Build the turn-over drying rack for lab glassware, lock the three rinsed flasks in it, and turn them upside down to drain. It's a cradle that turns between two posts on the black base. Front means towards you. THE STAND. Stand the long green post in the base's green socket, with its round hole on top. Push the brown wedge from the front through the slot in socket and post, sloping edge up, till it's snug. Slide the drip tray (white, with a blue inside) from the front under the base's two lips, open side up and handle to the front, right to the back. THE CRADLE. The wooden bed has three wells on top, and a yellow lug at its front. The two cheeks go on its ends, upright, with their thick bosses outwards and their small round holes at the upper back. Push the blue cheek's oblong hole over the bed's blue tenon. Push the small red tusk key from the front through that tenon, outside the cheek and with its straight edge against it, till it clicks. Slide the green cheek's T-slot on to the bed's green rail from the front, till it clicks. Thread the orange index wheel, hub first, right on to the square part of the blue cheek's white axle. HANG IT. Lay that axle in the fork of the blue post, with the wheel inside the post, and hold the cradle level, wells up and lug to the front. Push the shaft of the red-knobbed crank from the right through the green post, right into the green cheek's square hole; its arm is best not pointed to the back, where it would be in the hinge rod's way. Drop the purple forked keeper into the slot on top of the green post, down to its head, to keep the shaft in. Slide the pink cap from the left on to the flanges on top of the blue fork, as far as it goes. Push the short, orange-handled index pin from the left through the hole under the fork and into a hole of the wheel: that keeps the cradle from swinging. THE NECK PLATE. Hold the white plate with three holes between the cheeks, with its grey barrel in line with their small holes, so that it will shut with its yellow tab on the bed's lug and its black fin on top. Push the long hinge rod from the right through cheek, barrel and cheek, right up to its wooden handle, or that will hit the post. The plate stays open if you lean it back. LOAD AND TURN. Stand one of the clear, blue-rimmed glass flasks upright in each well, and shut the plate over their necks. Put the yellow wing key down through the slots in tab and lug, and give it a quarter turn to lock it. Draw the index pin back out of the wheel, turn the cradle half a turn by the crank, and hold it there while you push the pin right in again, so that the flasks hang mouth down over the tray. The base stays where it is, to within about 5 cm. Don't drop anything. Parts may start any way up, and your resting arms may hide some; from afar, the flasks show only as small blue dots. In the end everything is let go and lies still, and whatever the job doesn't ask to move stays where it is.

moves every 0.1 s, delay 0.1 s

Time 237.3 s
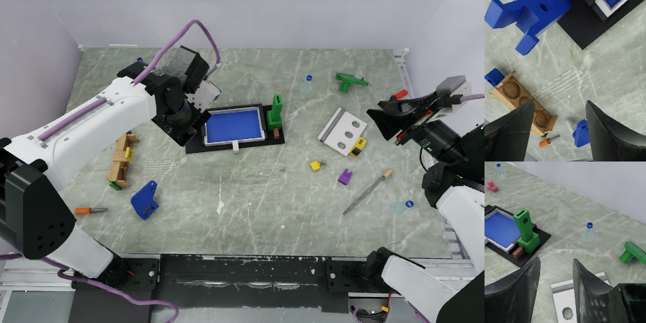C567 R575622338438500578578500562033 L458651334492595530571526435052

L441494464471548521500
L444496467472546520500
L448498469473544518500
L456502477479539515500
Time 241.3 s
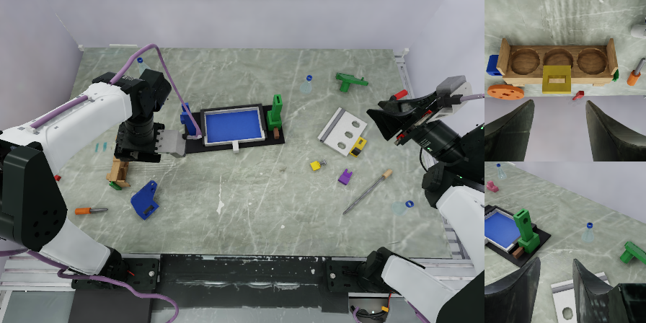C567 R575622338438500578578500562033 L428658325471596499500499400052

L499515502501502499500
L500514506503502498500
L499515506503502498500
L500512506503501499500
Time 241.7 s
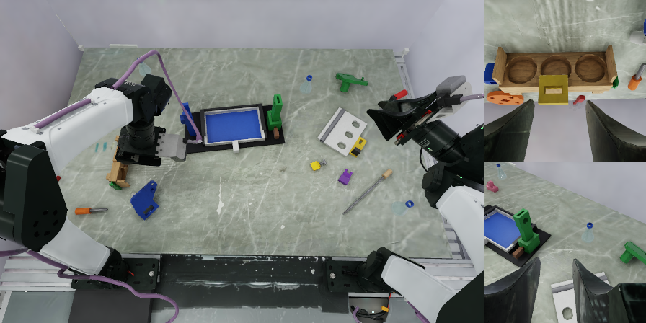C567 R575622338438500578578500562033 L428662324471596499498498400052

L499511506
L498511506
L498511504
L497512504
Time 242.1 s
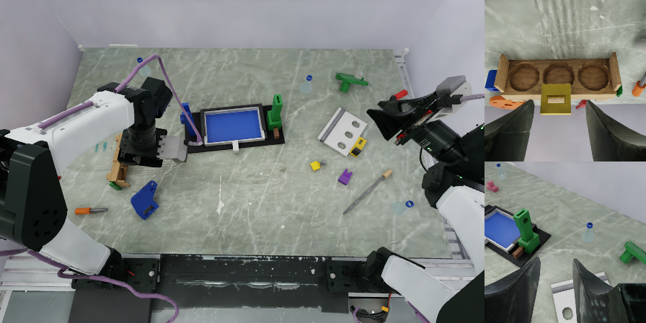C567 R575622338438500578578500562033 L428664325472596501497500400052

L497512504
L497510504
L497508503
L497505503
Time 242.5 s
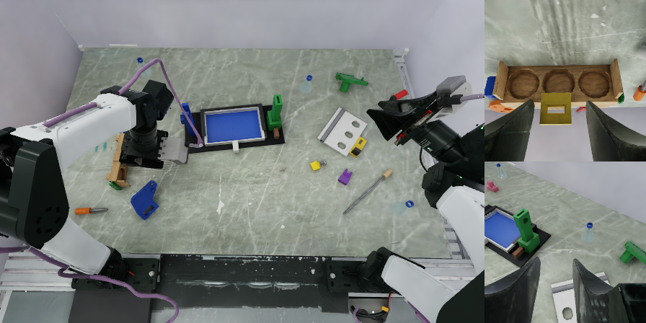C567 R575622338438500578578500562033 L428666325472596501496500400052

L496504503
L496504502
L496504502
L497504502
L497503502
L497503502
L497503502
L497503502
L497503502
L497503502
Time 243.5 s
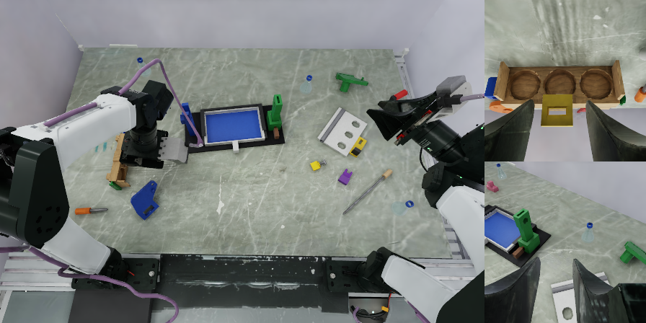C567 R575622338438500578578500562033 L428667325472596501497500400052

L498503501
L499502501
hold
hold
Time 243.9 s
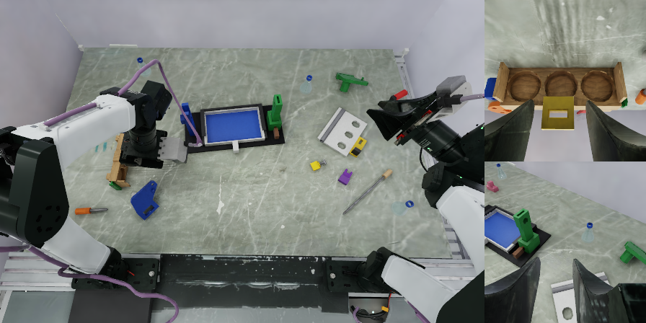C567 R575622338438500578578500562033 L427667326473596502497501400052

hold
hold
L500500500500501499460
L500500500500501499460
L500500500500500499460
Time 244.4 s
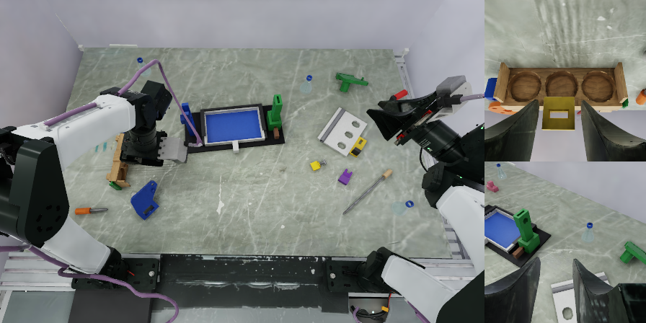C567 R575622338438500578578500562033 L427668326473596502497501400036

L500499500500500500471
L500499500500500500471
L500499500500500500471
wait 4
L501483503502500499490
L501466505503500499490
L501455505504499500490
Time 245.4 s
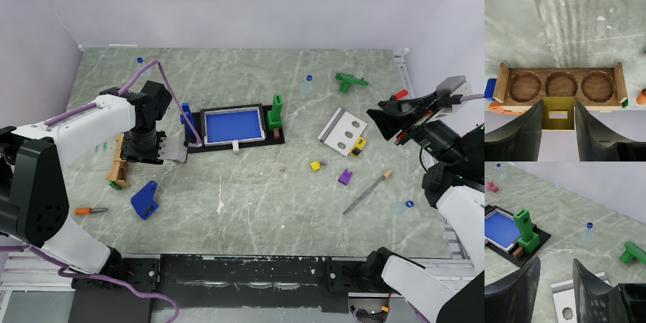C567 R575622338438500578578500562033 L427667326473596501497500400030

L500447504505498500490
L509445509516493503490
L518445513526488505490
L530455511534481506490
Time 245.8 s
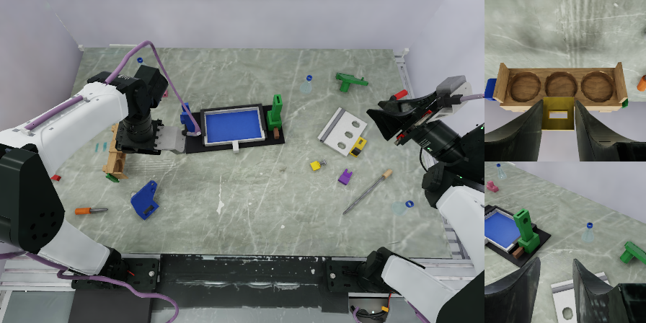C567 R575622338438500578578500562033 L429657328474596506499506400030

L539463509540477505490
L543468509546473498490
L545471511550470493490
L547473510552469485490
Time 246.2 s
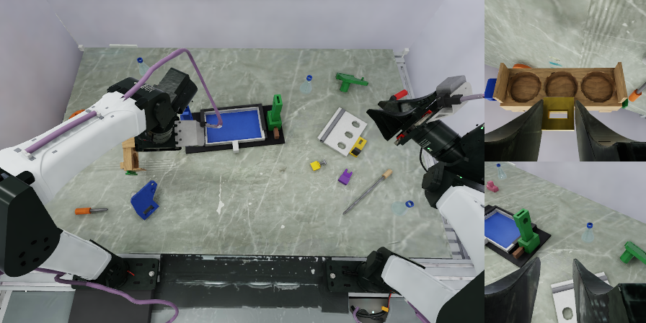C567 R575622338438500578578500562033 L442650329469590529512534407030

L550472512554469480490
L553474509553470473490
L554473507552472469490
L555473504550473463490
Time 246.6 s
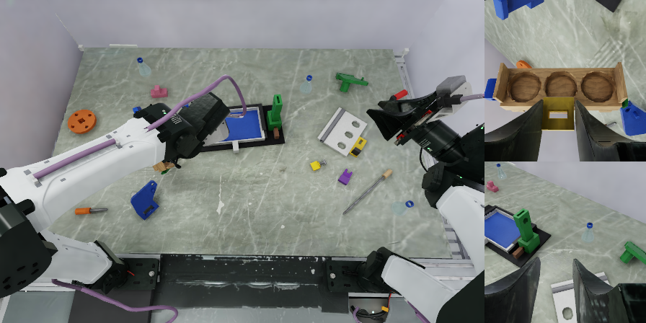C567 R575622338438500578578500562033 L457648328472578556537562431030

L556473502549475459490
L556474499546476455490
L556474497544477452490
L556475493541479448490
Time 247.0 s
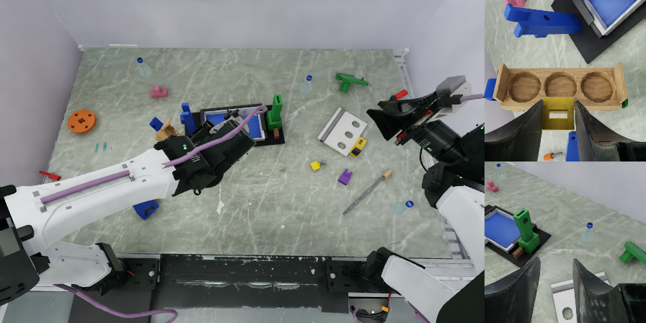C567 R575622338438500578578500562033 L474647325483563576566565462030

L554476491539480445490
L549483488535482446490
L546489487532483447490
L537497489527485452490
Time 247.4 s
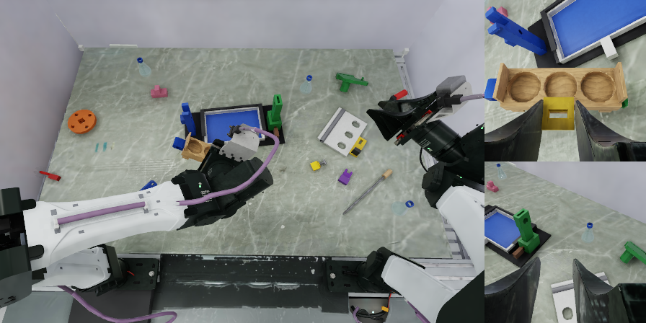C567 R575622338438500578578500562033 L488650318495546589590540484030

L529504490523487456490
L519509496517489467490
L514509500514491475490
L514503503511493481490
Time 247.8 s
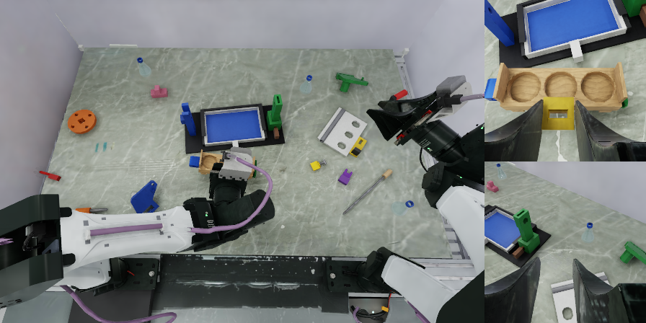C567 R575622338438500578578500562033 L494658314500536593599515494030

L513500503510495486490
L511494502509496489490
L508489502508496490490
L506485502508496491490
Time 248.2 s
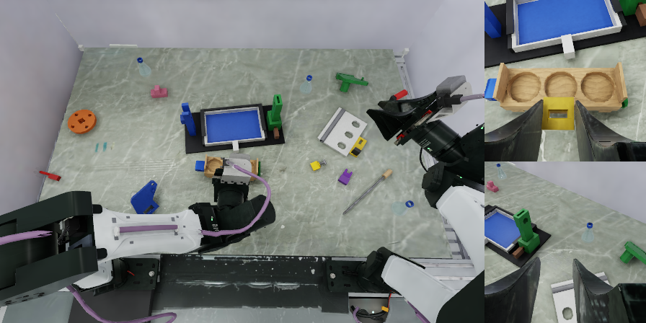C567 R575622338438500578578500562033 L496663314501534594600509496030

L505484502508496491490
L504485502507496492490
L503486501507496493490
L503486501507496493490
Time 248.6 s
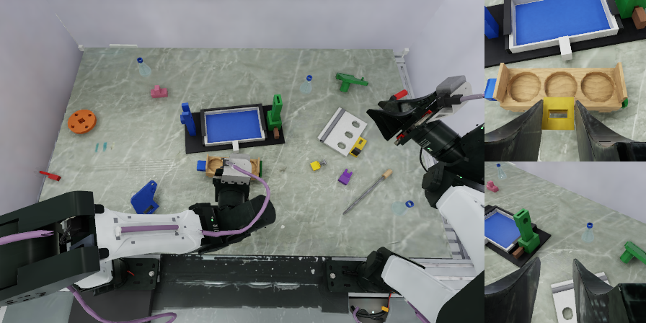C567 R575622338438500578578500562033 L497662314501533594600507496030

L503486501507496493490
L503486501507496493490
L503486501507496493490
L503486501507496493490
L502487501506496494490
L501490502504497496490
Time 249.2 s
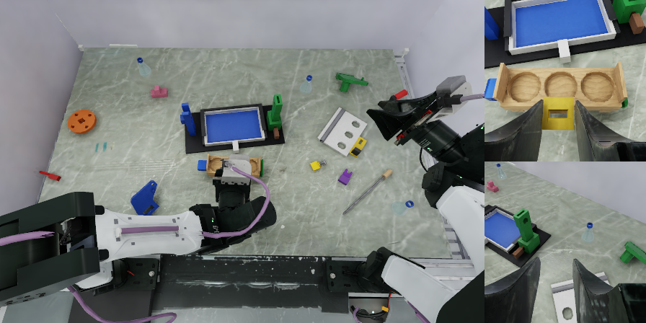C567 R575622338438500578578500562033 L498661314501530595600504498030

L499493502503498498490
L500495501
L500495501
L500496500
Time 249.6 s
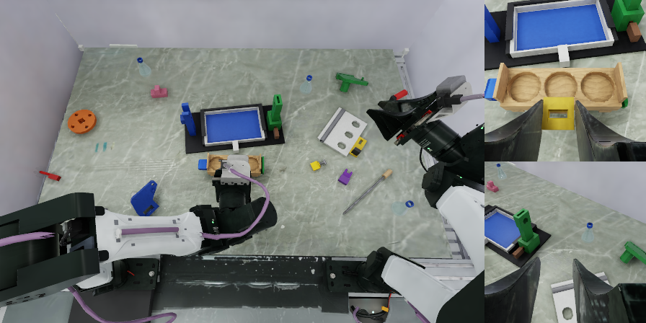C567 R575622338438500578578500562033 L498660314500528596600501500030

L500497500
L500497500
L500497500
L500497500
L500497500
L500497500
L500497500
L500498500
L500502500
L501506499500499499490
L502510498
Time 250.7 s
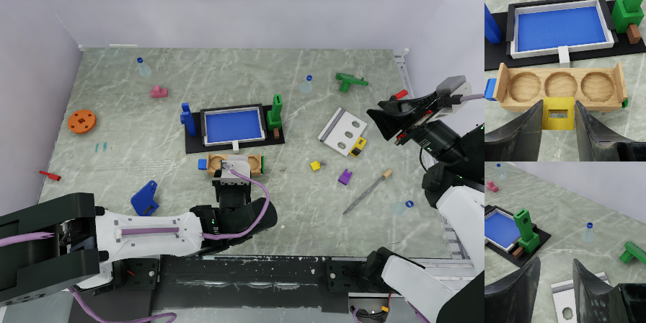C567 R575622338438500578578500562033 L498659314500527596600501500030

L502513498
L501512499
L501510499
L501510499
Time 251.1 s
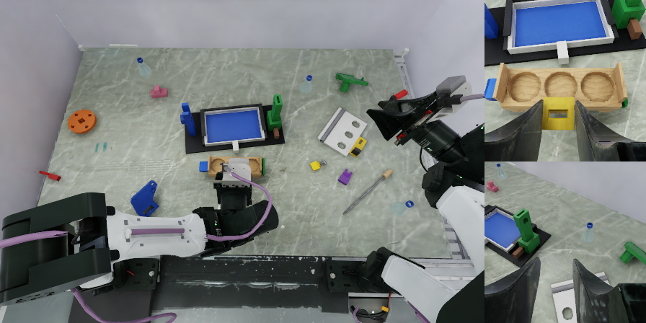C567 R575622338438500578578500562033 L498662314499527596600501500030

L500510499
L500510499
L499509500
L500509500
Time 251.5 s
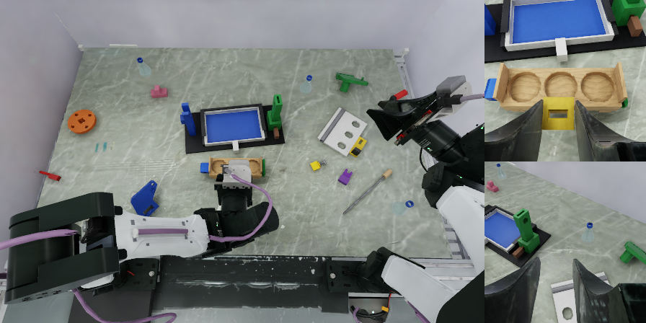C567 R575622338438500578578500562033 L499664313499527596600500501030

L499509500
L499508500
L499506500
L499505500
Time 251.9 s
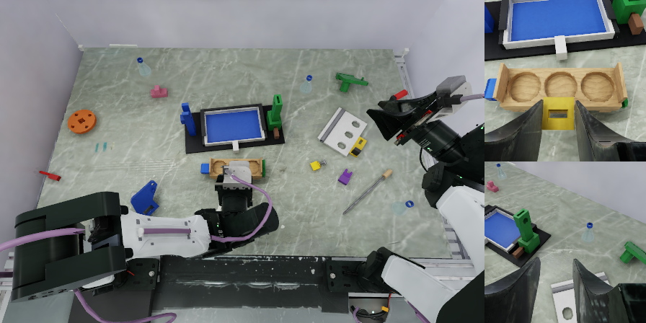C567 R575622338438500578578500562033 L499665313499527596600500501030

L499505499
L498505499
L498505499
L498505500
L498505500
L498505500
L498505500
L498505500
L498505500
L498505500
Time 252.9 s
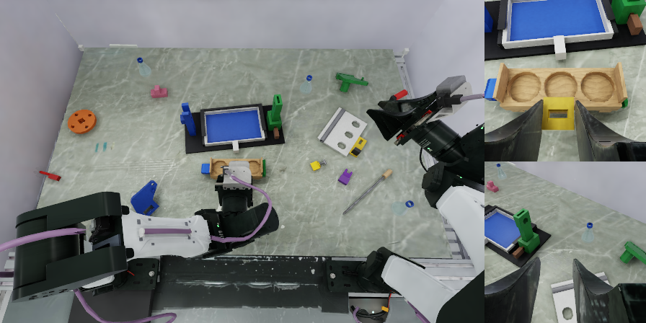C567 R575622338438500578578500562033 L499665313500527596600500501030

L499503500
hold
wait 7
L499500500500499500540
L499500500500499500540
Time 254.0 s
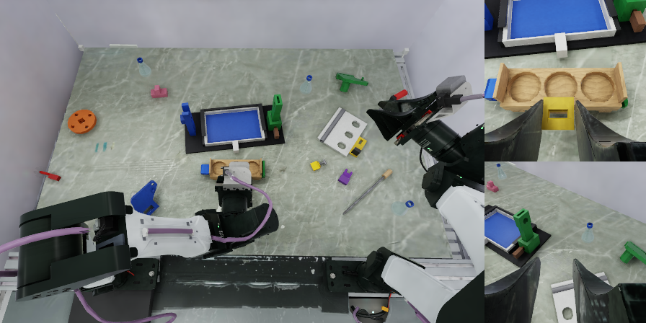C567 R575622338438500578578500562033 L499666313499527596600500501030

L500500500500499500540
L501501499499500501509
L501502499
L502503499
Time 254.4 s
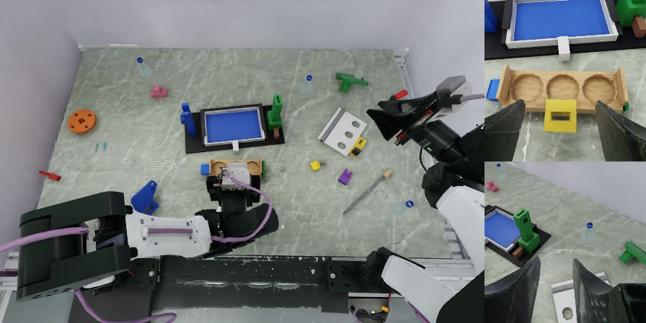C567 R575622338438500578578500562033 L498665314497525597600499503072

L502503499498502502500
L502503499498502502500
L502503499498502502500
L507487500498502500500
L511471502499502498500
L510461502
L508453501499502498500
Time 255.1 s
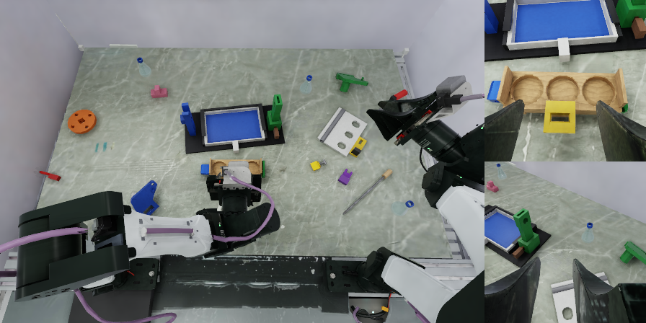C567 R575622338438500578578500562033 L499663314497525597600499503073

L491462499495504501495
L477475497491506504495
L458485494484513502487
L443493492477520500491
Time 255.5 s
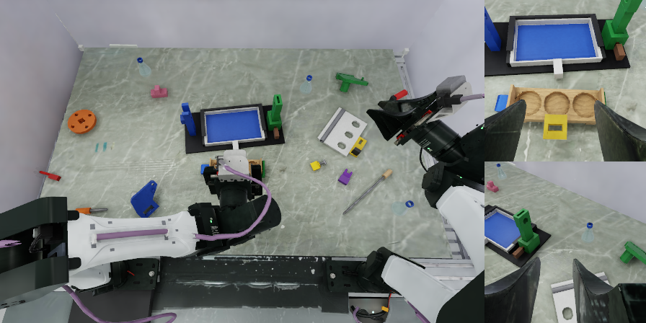C567 R575622338438500578578500562033 L498650314500526597600493502068

L437500490473526498485
L445503486472530495491
L458512481473533496485
L467522476473535498491
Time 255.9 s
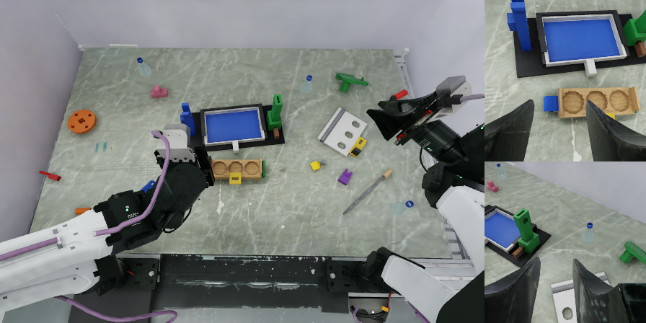C567 R575622338438500578578500562033 L475643316513541590598483493051

L475517476475536497485
L480507477478537495490
L480506476477538492488
L481503476477539489494
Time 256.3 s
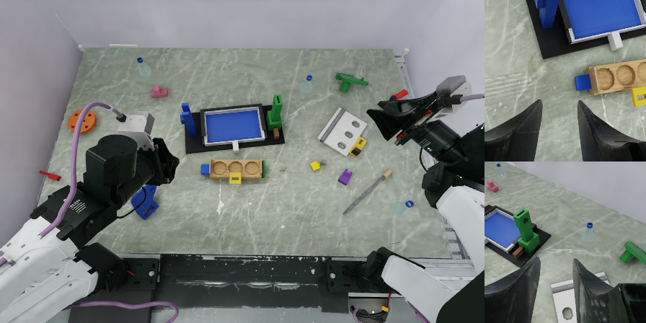C567 R575622338438500578578500562033 L458647316528559576596477483034

L481501476478540486500
L481502474479541484500
L483500473481540481500
L483496474484538480500
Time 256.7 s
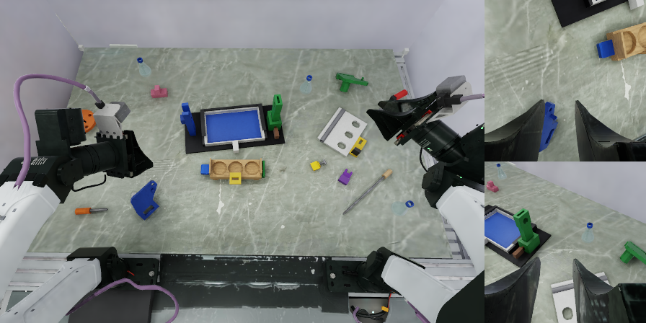C567 R575622338438500578578500562033 L443651315544574550590465473030

L483493476486536479500
L481495476486533480500
L484498477487529480500
L488499478487525480500
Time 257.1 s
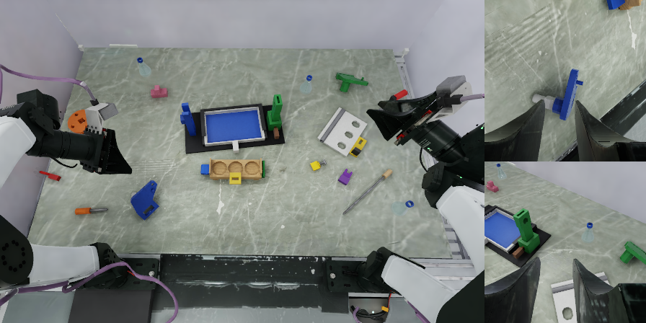C567 R575622338438500578578500562033 L431656312561577519576449460030

L507502480492519481500
L522505483496513484500
L527504486500507488500
L527502490501504490500
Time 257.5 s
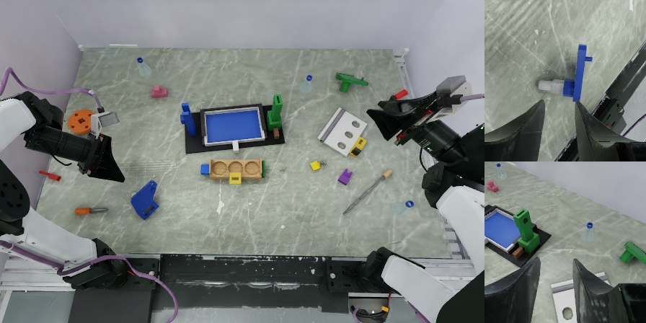C567 R575622338438500578578500562033 L428662308570572499563438454030

L520498497503502491500
L515494502504500491500
L513491502503499491500
L514490501502498491500
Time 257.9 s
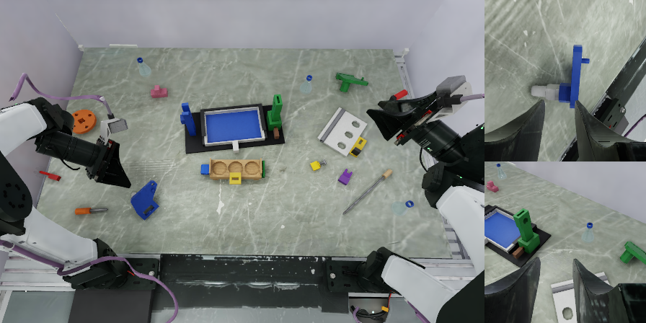C567 R575622338438500578578500562033 L430664306570571496561438451030

L514489500501498491500
L514489499501498490500
L514488498501498490500
L514488498501498490500
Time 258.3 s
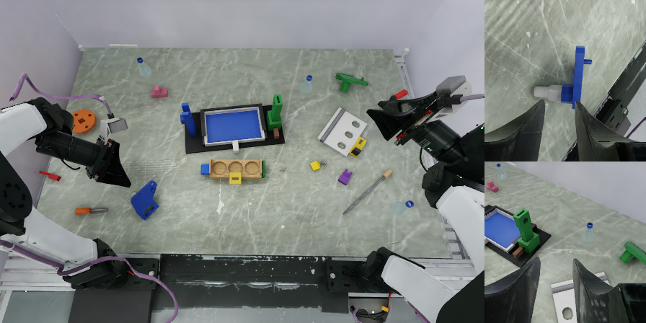C567 R575622338438500578578500562033 L430665307570572497561438451030

L515488498501498490500
L515488498501498490500
L514488498501498490500
L514488499501498490500
L514488499501498490500
L514488499501498490500
L514488499501498490500
L514488499501498490500
L514488499501498491500
L512489499500498492500
L510491499500498493500
L508492500501499495500
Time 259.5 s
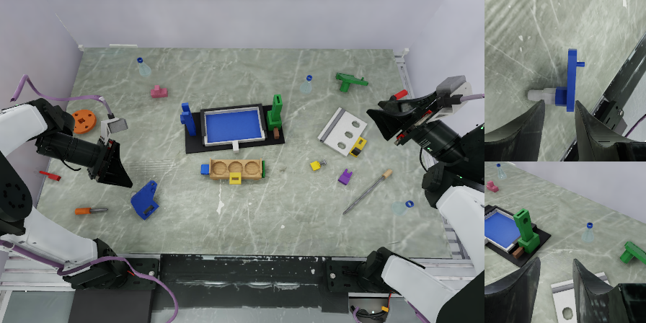C567 R575622338438500578578500562033 L432664306572569497559436451030

L507492501501499495500
L507493500501499496500
L507493500500499496500
L507493501500498496500
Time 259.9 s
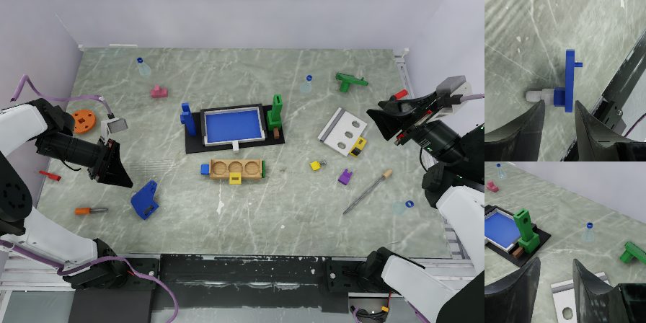C567 R575622338438500578578500562033 L432663306573568497558435451030

L507493501501498496500
L507493501501498496500
L507493501500498496500
L506493501501499496500
L506493501501499496500
L506493501501499496500
L506493501501498496500
L506493501501498496500
L505493501500498497500
L505494501500499497500
L504494501
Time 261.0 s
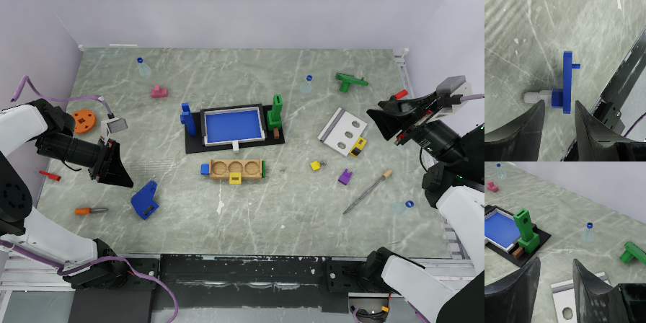C567 R575622338438500578578500562033 L432663306574567497558435451030

L504495501
L504495502
L504495502
L504495502
L503495502
L503495502
L503495502
L503495502
L503495502
L503496502
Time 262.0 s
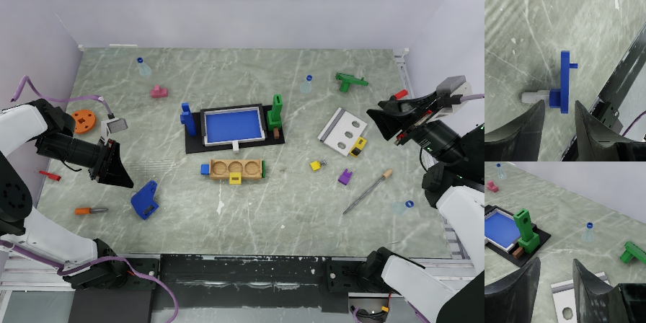C567 R575622338438500578578500562033 L433663306575567497557434452030

L502497502
L501498502
L500498502
L500498502
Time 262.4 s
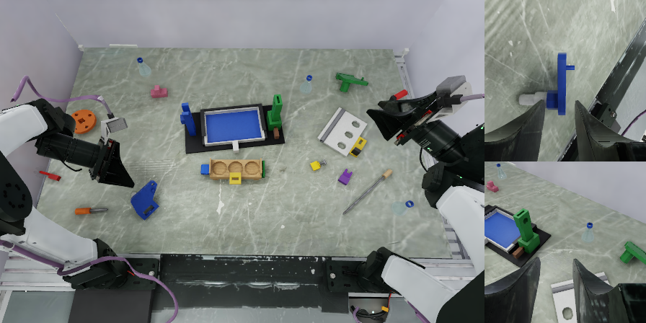C567 R575622338438500578578500562033 L433662306576565497556433452030

L505503501
L510507500
L514511499502500500500
L514513499
L511511502503499501500
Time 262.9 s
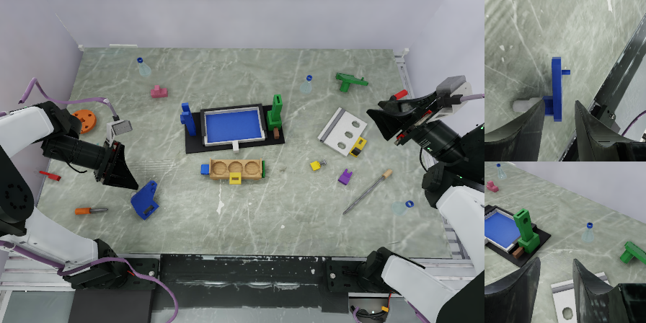C567 R575622338438500578578500562033 L437664304576564495554432451030

L506508505503498501500
L505507506503498501500
L505507505502498501500
L506508503
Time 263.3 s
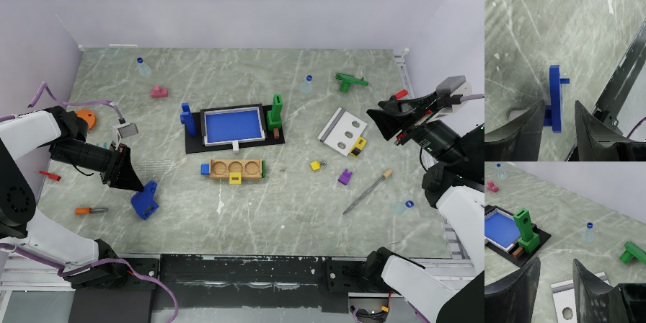C567 R575622338438500578578500562033 L439666304577564496554432450030

L507508503
L507508503
L504506504502497501500
L502504504502497501500
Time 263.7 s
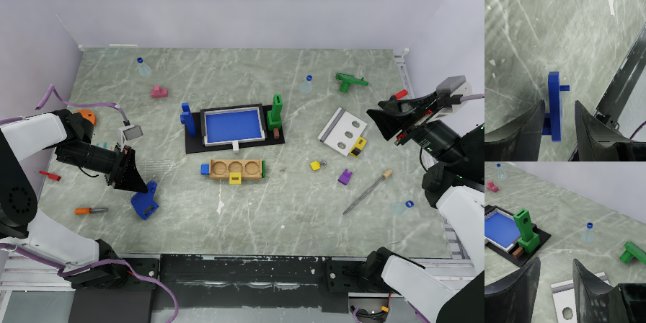C567 R575622338438500578578500562033 L441668304576564495554432450030

L500503504502497501500
L500502504
L500502503
L500502503
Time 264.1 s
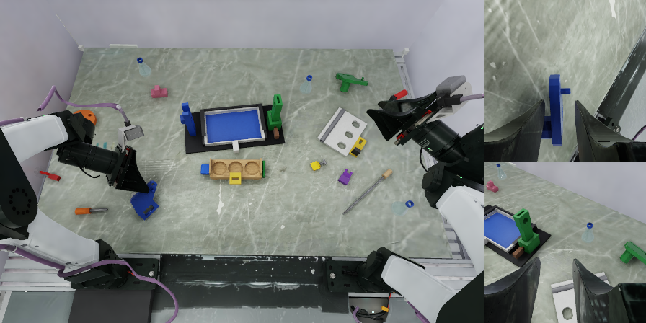C567 R575622338438500578578500562033 L441668304576564496554433450030

L500502503
L500502503
L500501503
L500501503
L500501502
L500501502
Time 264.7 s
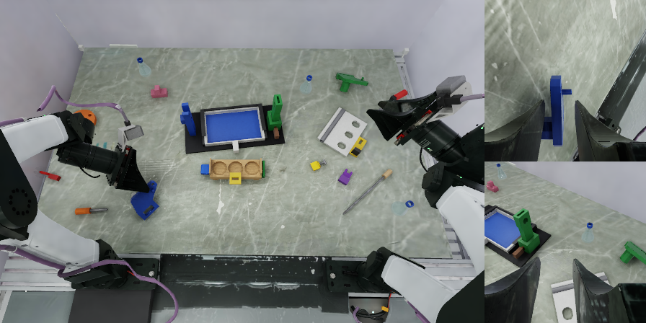C567 R575622338438500578578500562033 L441668304576565497555433450030

hold
hold
hold
hold
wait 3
